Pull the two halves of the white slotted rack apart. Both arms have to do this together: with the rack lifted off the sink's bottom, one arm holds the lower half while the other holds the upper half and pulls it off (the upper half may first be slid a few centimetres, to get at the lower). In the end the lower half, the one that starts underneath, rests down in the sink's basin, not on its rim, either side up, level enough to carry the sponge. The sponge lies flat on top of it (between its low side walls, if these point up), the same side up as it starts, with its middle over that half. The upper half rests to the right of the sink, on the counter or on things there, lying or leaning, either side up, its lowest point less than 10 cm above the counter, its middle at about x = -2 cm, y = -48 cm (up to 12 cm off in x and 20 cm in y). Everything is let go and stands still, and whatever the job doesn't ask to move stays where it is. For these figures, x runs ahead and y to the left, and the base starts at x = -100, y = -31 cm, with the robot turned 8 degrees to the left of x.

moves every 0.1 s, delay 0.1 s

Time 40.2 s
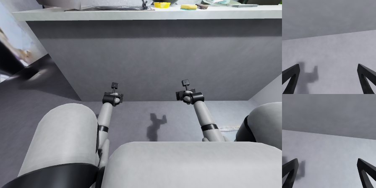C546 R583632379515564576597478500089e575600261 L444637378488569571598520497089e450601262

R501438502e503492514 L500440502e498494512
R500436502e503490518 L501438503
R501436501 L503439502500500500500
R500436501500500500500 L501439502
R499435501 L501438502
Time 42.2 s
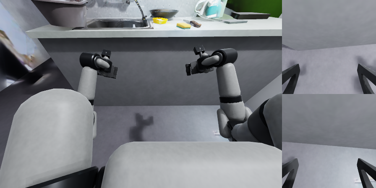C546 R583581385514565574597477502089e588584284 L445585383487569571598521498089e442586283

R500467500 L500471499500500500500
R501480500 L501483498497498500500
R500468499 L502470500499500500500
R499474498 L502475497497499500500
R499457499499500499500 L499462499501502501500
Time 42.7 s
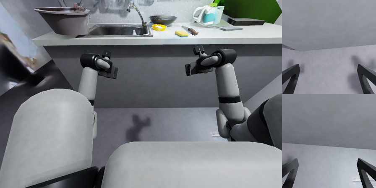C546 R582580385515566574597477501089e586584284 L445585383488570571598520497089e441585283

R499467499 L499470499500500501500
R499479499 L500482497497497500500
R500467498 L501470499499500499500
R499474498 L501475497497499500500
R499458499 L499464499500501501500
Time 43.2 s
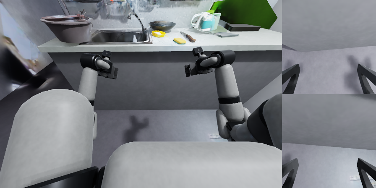C547 R583584381515566573597476502089e587586281 L446588380488570571598520497089e442588280

R499469499 L499472499499499501500
R500482499 L501483498497498501500
R499471498 L500471498500500500500
R499477498 L502477497497499500500
R498465498499501499500 L500469498500501500500
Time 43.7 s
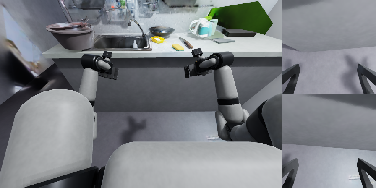C546 R580581381515567573597476501089e584583281 L444584381487570570598521497089e440584281

R500473499 L501477497497498500500
R498468498 L501471498499500500500
R498476499 L502478497497499500500
R498474497 L500474498499500500500
R498483497 L500482497497498501500
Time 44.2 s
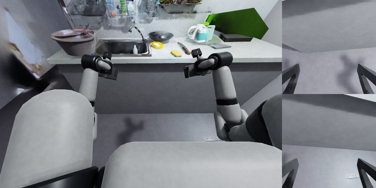C546 R582585383515567573597476502089e587586283 L446587382486570570598521498089e444586282

R497476498 L501477496497498500500
R497476497499500500500 L502476496497499500500
R497474496 L502473496497499500500
R491479492499496500500 L503477495497500500500
R485484488498493501500 L504483494497501500500
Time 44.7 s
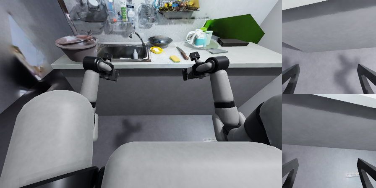C545 R579588382513568572597476504089e587587281 L446588382486571569598521498089e442586281

R479487482496488503500e510482487 L506488491497506498500
R473486478496484505500e518485489 L508489488497510497500
R472490475496482504500 L508492487497513496500
R477494475496483503500 L507495487497514496500
R487497485498490502500 L504497491499510498500
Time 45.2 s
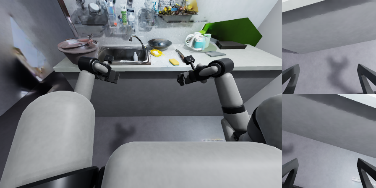C546 R567589372488572568594485532089e595586277 L452590378502575566597516480089e437583279

R485496485498489502500 L505497491499510498500
R478496479496484503500 L511499488497515495500e474481486
R485494485498489502500 L505498491498510497500
R488495488498491502500 L503497491498509498500
R482495486497488503500 L509499489498512496500
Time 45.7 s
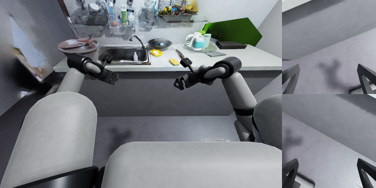C546 R559589365472575560586492550089e604580274 L455588374517576563592510463089e425575273

R482494485498488502500 L507499489498512497500e473468486
R486494489499491501500e519475497 L505499491498510498500e476467488
R486496489498491501500e519473498 L502500492497508499500
R494496493498494500500 L502500493497507498500
R497497496499496500500 L505500494498506498500
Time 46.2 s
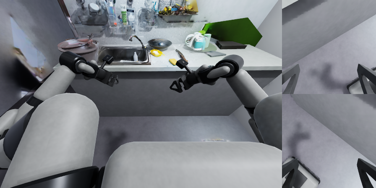C546 R551587358460576551577497564089e610572273 L457587370530577557585506448089e417564269

R494498495499496501500e512479498 L504499496499505498500
R495498495499496500500e514475498 L504499496499505498500e492482495
R500497498500498499500 L504499495499506498500e491479494
R500497499500498500500 L503500493498507498500
R496498497499497500500e508480499 L504499493497507498500
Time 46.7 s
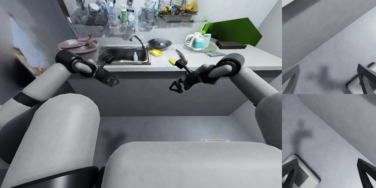C546 R548587356456576547572499569089e615565272 L459586368537577553580503440089e413557267

R497499498e507481500 L502501495498504499500
R503497502
R504497503
R503498503
R503498503
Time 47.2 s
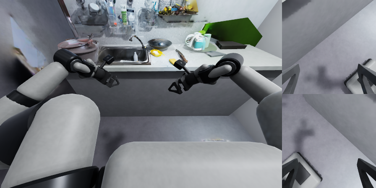C546 R546587354454577545570500571089e617561272 L460586366540577549577501436089e412554266

R503498502
R502498502
R501498501
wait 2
B505500500
B510501500
B515501500
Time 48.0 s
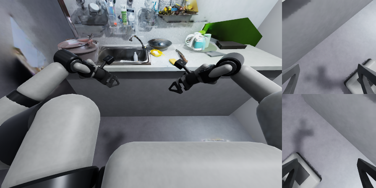C546 R547587355455577546571500571089e617560273 L460586367541577549576500436089e412554267

B518502500
B519502500
B519503500
B519503500
B519503500
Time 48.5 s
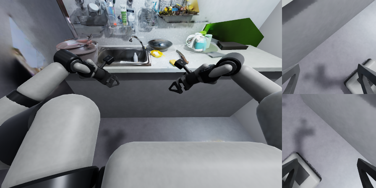C546 R545588355455577546571499570089e614561272 L458587366541577549576500435089e409555266

B519503500
B519503500
B519503500
B520503500
B520503500
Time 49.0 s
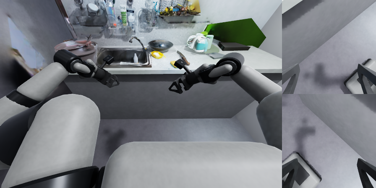C546 R544590355456577547572500569089e612563271 L458589369542577548575500434089e407557269

B520503500
B519503501
B519503500
B519503500
B519503500
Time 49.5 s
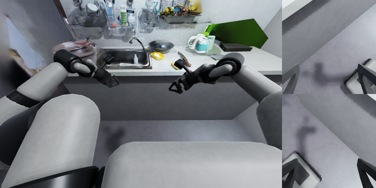C546 R548589356455577546571500571089e617563273 L461589367541577549576500435089e413557267

B519504500
B519504500
B519503501
B520503501
B520503500
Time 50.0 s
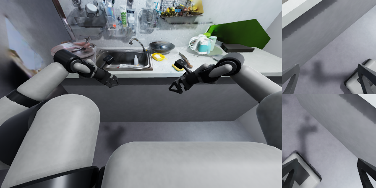C546 R545588355455577546571500570089e614561271 L459587366541577549576500435089e410555266

B520503500
B519503500
B519503500
B519503500
B519503500
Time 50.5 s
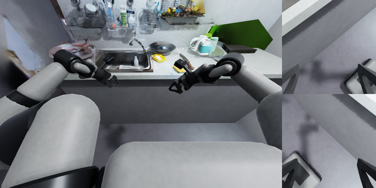C546 R545589355455577546571500570089e615563272 L459589366541577549576500435089e410557266

B519503500
B519503500
B519503500
B519503500
B520503500
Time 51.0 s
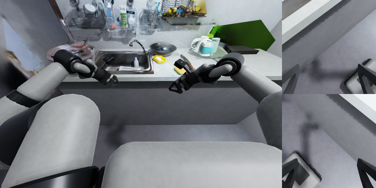C546 R545588351455577546571500570089e614562268 L458588363541577549576500435089e409556262

B520503501
B520504500
B519504500
B519504500
B519503500
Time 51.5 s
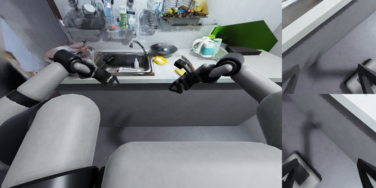C546 R547585355455577546571500570089e616558272 L460584367541577549576500435089e411552266

B519503500
B519503500
B519503501
B519503501
B519503500
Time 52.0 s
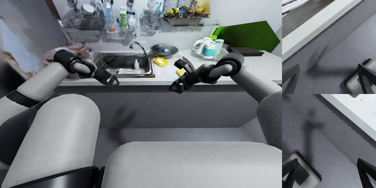C546 R545589354455577546571500571089e615562271 L458588365541577549576500436089e410556264

B520503500
B520503500
B520503500
B519503500
B519503500
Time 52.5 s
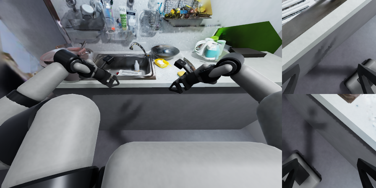C546 R545590349455577546571500570089e614563266 L458589361541577549576500435089e409557261

B519503500
B519503501
B520503501
B520503500
B519503500
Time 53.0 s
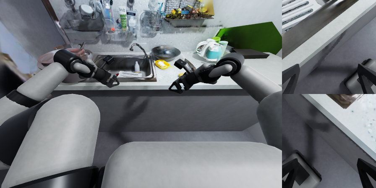C546 R544591351455577546571500571089e614564267 L457590362541577549577500436089e409558261

B519503500
B519503500
B519503501
B519503501
B519504500
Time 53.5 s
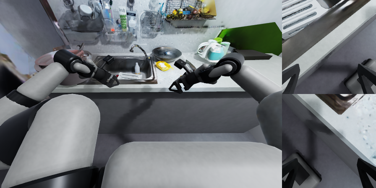C546 R547589355454577545570500571089e617562272 L460588365540577549577500436089e413557264

B519504500
B520503500
B520503500
B520503500
B519503501
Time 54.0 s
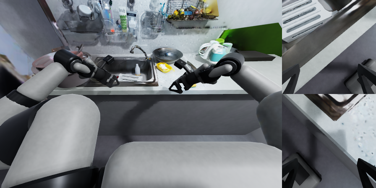C546 R545589354455577546571500570089e614563270 L458589366541577549576500435089e409557266

B519503501
B519503500
B519503500
B519503500
B519503500
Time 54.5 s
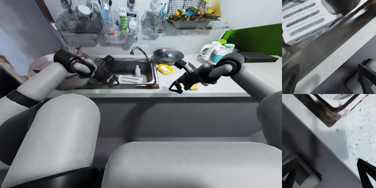C547 R548590353455577546571500570089e617563270 L461589365541577549576500435089e412557264

B519503500
B520503500
B520503501
B520503501
B519503500
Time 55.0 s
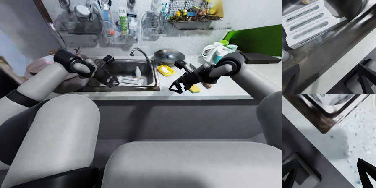C545 R550585358455577545570500571089e620558275 L463584368540577549577500436089e415552268

B519503500
B519504500
B519504500
B519504500
B519503501
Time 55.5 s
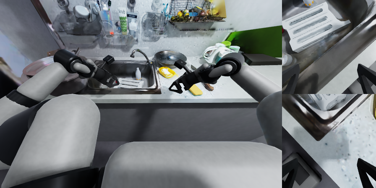C545 R548583355455577546571500570089e618556271 L462582366541577549576500435089e413550266

B519503501
B520503500
B520503500
B520503500
B519503500
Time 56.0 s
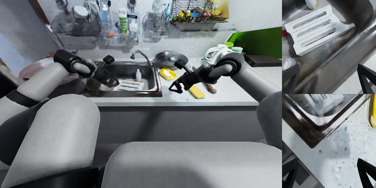C546 R546586356455577546571500570089e615559273 L459585368541577549576500435089e410553268

B519503500
B519503501
B519503501
B519503500
B519503500
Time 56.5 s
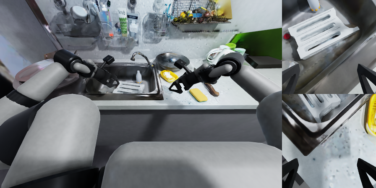C546 R544590360455577546571500570089e613563276 L458589372541577549576500435089e409557271

B519503500
B520503500
B520503500
B520503500
B520503500
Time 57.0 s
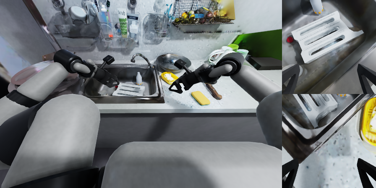C545 R546588354455577546572500570089e615561270 L459587366541577548576500435089e410556266

B519503501
B519503500
B519503500
B519503501
B519503501
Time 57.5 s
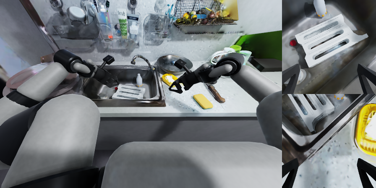C545 R548587358456577546572500569089e616560274 L461586371542577548575500434089e411554271

B519504500
B519504500
B519503500
B520503500
B520503500
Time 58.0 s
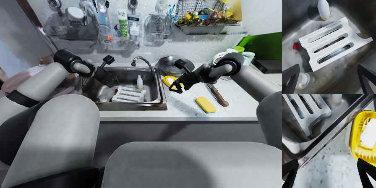C546 R548587353455577545570500571089e618560270 L461586364540577549577500436089e413554263

B520503501
B519503500
B519503500
B519503500
B519503500
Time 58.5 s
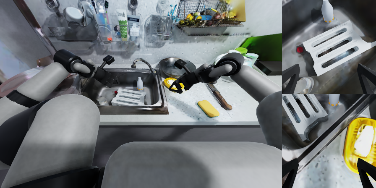C546 R544591353455577545570500571089e613564271 L457590364540577549577500436089e409558263

B519503500
B519503501
B519503501
B519503500
B520503500
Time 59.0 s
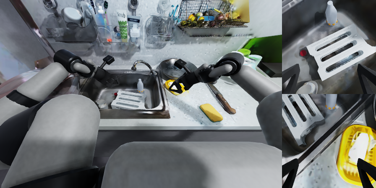C546 R549588354456577546572500569089e617561270 L462587367542577548575500434089e412555267

B520503500
B520504501
B520504500
B514503500
B509502500
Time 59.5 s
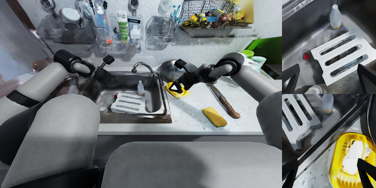C546 R545589352455577546571500570089e614563268 L458589363541577549576500435089e410557262

hold
hold
hold
hold
R489505498497498497467 L498503501498503501460
R478510496494496495467 L496507502497506502460
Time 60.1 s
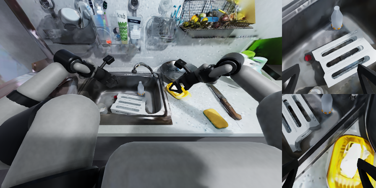C546 R547590352455578545571500571083e616562271 L461589364541577548576500435082e412556264

R469510496493495493481 L492508503497508504460
R468507500495495492500e478491533 L491505504498508505473
R473504500496496495500e486483525 L493503503498506504489
R477502501497497494500 L493503504498506504500
R473506500496496492500 L493505504497508504500
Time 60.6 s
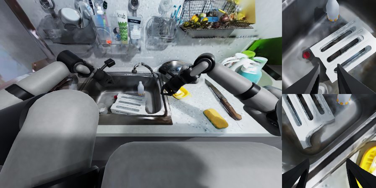C546 R533596351464588533566498575056e606558285 L458595364542583537566499425026e412549266

R467509493493494494500e481468527 L493505504498507504500
R470510495494494493500e483437527 L493505505498508504500
R477504503497496490500 L493507504497510505500
R480500505498497492500 L494506504498508504500
R472505499496494493500 L495505505498509505500
